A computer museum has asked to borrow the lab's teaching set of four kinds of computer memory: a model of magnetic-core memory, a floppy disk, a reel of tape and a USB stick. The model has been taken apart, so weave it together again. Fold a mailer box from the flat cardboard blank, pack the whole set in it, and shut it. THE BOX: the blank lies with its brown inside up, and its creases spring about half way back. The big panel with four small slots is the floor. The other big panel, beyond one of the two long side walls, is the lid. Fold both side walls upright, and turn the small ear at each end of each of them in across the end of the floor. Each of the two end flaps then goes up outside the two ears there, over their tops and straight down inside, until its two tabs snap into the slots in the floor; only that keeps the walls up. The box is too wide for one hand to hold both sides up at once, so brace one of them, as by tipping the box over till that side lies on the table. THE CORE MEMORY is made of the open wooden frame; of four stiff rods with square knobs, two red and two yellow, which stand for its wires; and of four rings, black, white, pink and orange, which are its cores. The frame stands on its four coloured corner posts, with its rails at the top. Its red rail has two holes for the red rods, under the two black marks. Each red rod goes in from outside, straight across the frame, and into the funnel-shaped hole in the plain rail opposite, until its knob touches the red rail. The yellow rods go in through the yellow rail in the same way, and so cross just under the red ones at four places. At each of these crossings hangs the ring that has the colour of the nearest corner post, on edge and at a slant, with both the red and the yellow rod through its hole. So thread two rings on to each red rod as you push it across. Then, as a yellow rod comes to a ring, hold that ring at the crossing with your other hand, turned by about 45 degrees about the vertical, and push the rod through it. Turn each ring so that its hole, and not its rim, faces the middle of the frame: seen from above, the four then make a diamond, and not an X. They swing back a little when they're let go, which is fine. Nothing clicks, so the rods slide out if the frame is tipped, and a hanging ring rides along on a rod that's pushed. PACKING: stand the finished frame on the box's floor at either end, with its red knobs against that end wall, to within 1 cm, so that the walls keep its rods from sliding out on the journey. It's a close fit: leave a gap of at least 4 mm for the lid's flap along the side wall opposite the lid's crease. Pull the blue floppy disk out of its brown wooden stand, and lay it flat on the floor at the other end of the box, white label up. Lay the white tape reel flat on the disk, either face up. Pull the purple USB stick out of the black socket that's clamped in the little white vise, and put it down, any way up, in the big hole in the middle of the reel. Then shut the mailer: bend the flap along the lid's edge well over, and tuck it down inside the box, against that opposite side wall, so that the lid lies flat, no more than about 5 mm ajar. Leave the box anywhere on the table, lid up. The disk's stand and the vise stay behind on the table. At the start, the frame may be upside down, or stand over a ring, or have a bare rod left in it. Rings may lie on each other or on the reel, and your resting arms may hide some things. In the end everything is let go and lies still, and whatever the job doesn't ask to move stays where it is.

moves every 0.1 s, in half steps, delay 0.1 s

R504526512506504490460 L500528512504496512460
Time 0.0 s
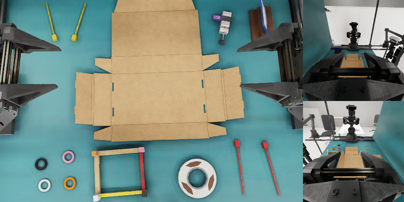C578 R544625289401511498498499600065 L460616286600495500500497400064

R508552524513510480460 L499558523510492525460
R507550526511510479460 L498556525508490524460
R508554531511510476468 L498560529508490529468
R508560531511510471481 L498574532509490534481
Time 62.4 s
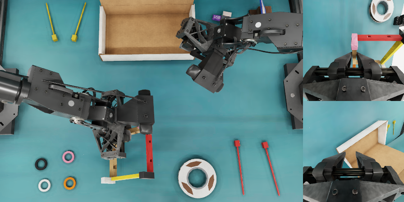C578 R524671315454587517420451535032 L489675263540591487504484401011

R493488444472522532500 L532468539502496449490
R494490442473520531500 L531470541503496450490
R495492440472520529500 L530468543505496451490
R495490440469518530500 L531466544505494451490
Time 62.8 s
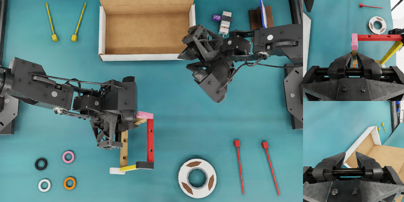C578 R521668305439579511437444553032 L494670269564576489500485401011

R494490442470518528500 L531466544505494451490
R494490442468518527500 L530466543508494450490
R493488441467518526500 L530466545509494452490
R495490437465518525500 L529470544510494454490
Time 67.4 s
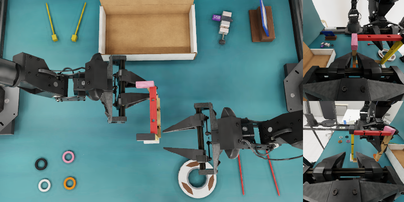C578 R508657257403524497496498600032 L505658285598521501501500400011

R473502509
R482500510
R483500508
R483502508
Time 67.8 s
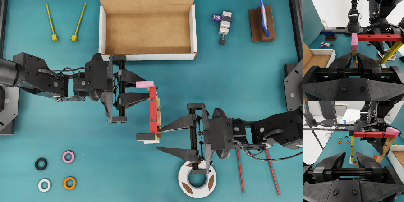C578 R505658257403524497496498600032 L505658285598521501501500400011

R480500509
R480502509
R484500511
R489498510
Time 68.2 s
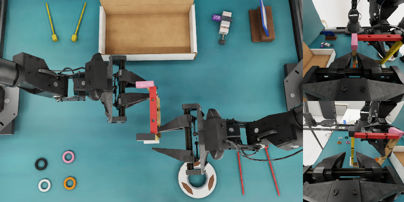C578 R502659257403524497496498600032 L505658285598521501501500400011

R494496510
R496496510
R496496510
R497498508
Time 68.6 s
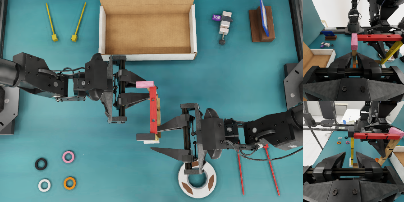C578 R501659258403525497497498600032 L505658285598521501501500400011

R498496503
hold
hold
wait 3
R500500500500500500469
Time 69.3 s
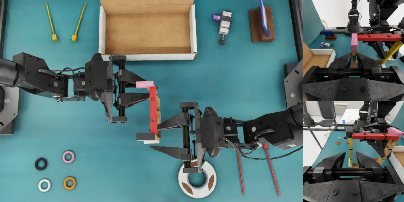C578 R501659258403525498497498600032 L505658285598521501501500400011

R500498500499500502469
R500500500500500500482
R501498498499500502494
R501500498500500500494
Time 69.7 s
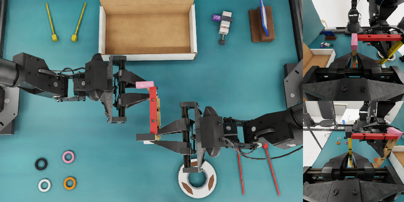C578 R501659258403525498498498600008 L505658285598521501501500400011

R500498500500500500494
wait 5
L500500500500498500523
L500502500500498500523
L500500500500500500518
hold
hold
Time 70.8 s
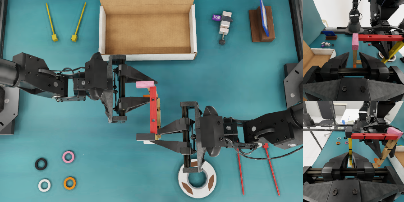C578 R501658258403525498498499600008 L505658286598521502502500400033

hold
L471496498
L442488499
L420484499
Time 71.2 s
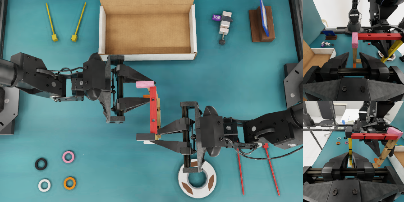C578 R501658258403525498498499600008 L504658286598521502502500400034

L437486498
R498498499 L440500486503514502500
R498496499 L435510475505526503500
R497492501485500498494 L433520472506536506500
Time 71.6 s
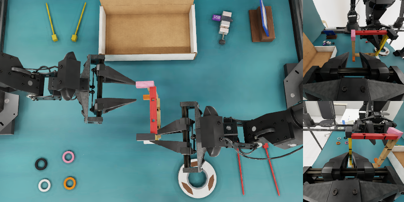C578 R501658258403525498498498600008 L491655284598521497496501400034

R497484501471502493494 L437526472507540507500
R494476506460504491494 L440532467509544508500
R490472508456504491494 L440532464510546506500
R487472509455504488494 L439534461509546508500
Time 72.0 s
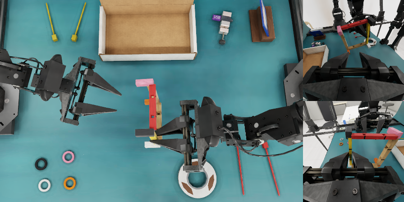C578 R501656258404528494499517599008 L481658278593524474472504404034

R486474508458504488494 L440534464509546508500
R481474507458506488494 L438536463508546510500
R480476509458508488494 L440536464506546509500
R478478512457510485494 L438538463505546510500
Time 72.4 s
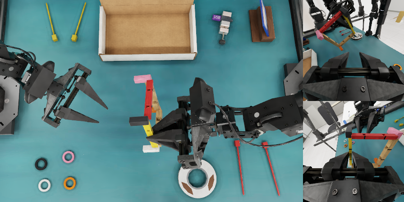C578 R499652260407534489505543590008 L472662271582529450445509417034

R474482514460510484494 L438538463505544510500
R471486515460512484494 L440534467505544510500
R470490517461512483494 L442534465505544510500
R471496515462514481494 L445530467506544509500
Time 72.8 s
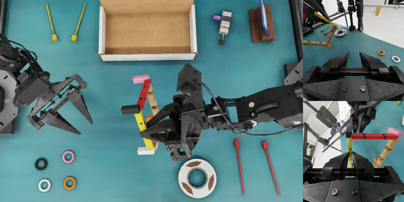C578 R495650262410541486517564575008 L461668264563535430424509436034

R471502515465514477494 L447530468506544509500
R473514513466514476494 L447528468507544507500
R475522513465516473494 L447530468507542507500
R477528514468516472494 L446528466507544507500
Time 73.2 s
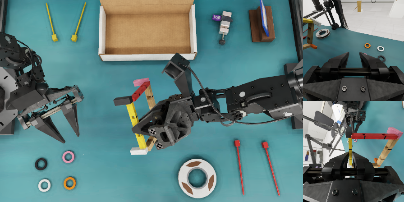C578 R491650264414549484533576556008 L451673258540540418409508459034

R478528512468516472494 L445528463507546507500
R479532510469518471494 L445528463507546507500
R481532507470520469494 L444530465506546506500
R486536508474518470494 L443528464506546506500
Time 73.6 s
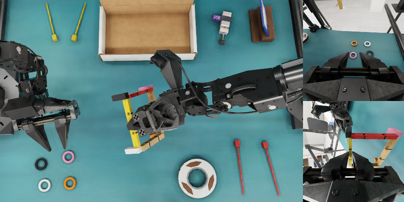C578 R489654266422560482552578534008 L441677252515545412401506486034

R487536509477516469494 L444528465507546507500
R489538507477520469494 L453522470506540506500
R489536507475524468494 L463520476504530505500
R491538504478522467494 L475514484502520504500
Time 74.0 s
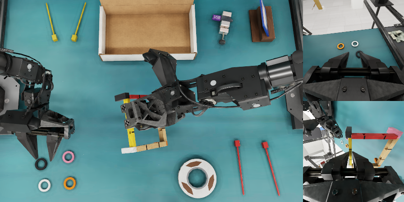C578 R488660266432571480569571514008 L432681246490549413401503513034

R492536505480522468494 L481512488502516504500
R494536506480524468494 L486510491503512502500
R494536506481526467494 L488508492503508502500
R495538504483528468494 L492506495
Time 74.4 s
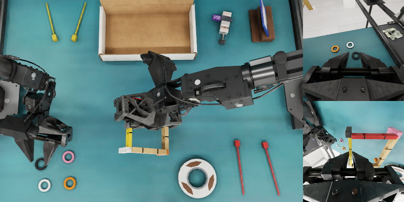C578 R487666267444580480582556494008 L429683244482550415403502522034

R497538505484528466494 L493506496501504503500
R497536505485528467494 L495504497
R497536505488530466494 L497502498
R496534507490532467494
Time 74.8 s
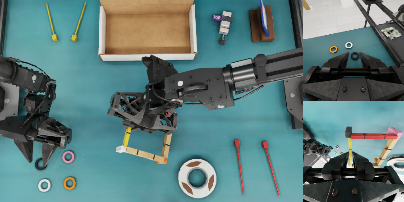C578 R488671267457588480589538474008 L428683244480550416403501524034

R497536505492532469494
R497536505494532468494
R498536503495532466494
R499536502497534467494
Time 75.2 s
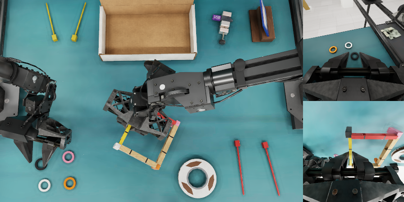C578 R488677268471594484587519454008 L428683244479550416403501525034

R499534502498534470494
R501534503498532473494
R500532500501526477494
R501524498500518481494
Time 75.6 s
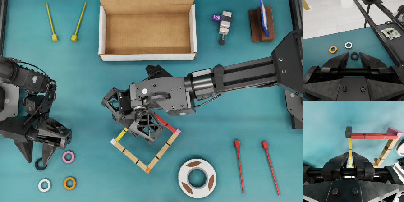C578 R488682269484598487577504437008 L428683244479550416403501525034

R501522498502510489494
R500520496500504496494
R502520494
R502520494
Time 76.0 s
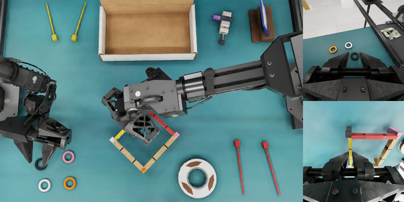C578 R488685269489599489573501432008 L428683244479550416403501525034

R504520493
R507520493
R509514494
R510514495
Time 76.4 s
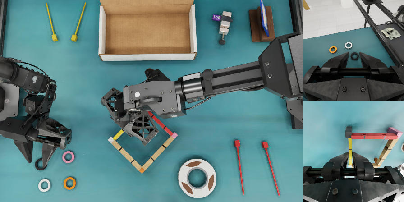C578 R487686269487599489573502432008 L428683244479550416403501525034

R509512494
R510512495
R509510494
R506508494
R505506496
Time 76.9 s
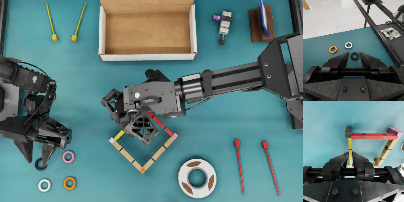C578 R487687269488599489573501432008 L428683244479550416403501524034

R505504496
hold
hold
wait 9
R500502500501500498524 L498516496500500500516
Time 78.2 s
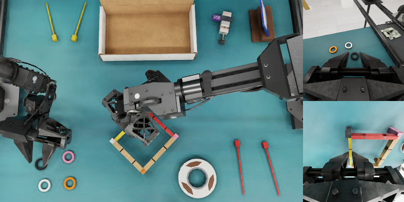C578 R487688268489599488573500432008 L428683244479550416403500524034

R503500499500500500524 L497532493500498500516
R501500498500498500517 L495532492500500500510
R495496504 L494524494
R494494506 L496516495
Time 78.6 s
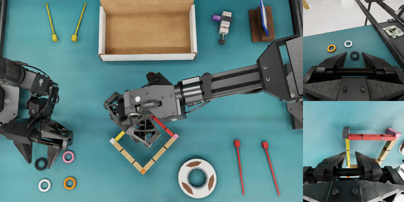C578 R489689267490599489574499432029 L428688243479550416403500524049

R493492507 L495514497
R496464507499496502500 L497510498
R500434504498490503500 L497508498
R498430503500492504500 L498504499
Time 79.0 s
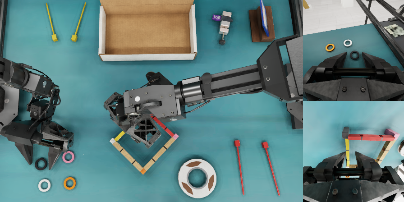C578 R489688267492599488575498434029 L427690242479550416403500524050

R501438506497480508500
R508452503496466510500 L497502501
R514460504496460510500
R522468502496458510500
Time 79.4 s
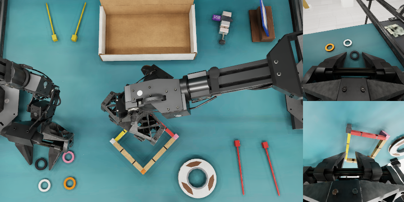C578 R490680267491599485585500447029 L427690242479550416403500524050

R527472503495458508500
R527474503495458508500
R527478503496458507500
R527478503496458510500
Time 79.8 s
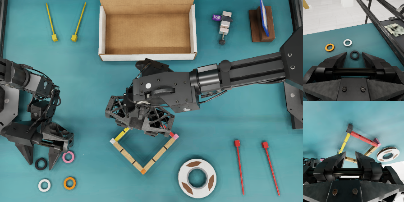C578 R495677266493598480597502474029 L427690242479550416403500524050

R529480502496458510500
R529482502495458508500
R529484502495458508500
R529486502495458508500
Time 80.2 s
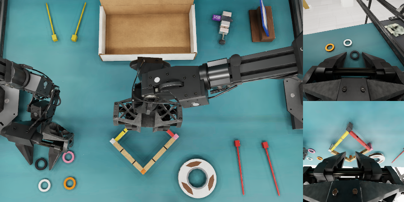C578 R499676266495597475600506502029 L427690242479550416403500524050

R531488500495458511500
R531488500495458511500
R531488500495458511500
R529490502494460510500
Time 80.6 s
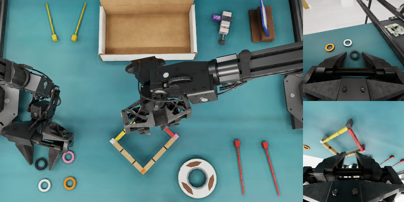C578 R505675265497596471595512530029 L427690242479550416403500524050

R529490502492460512500
R529490502492460512500
R531490500493460515500
R531492500493460515500
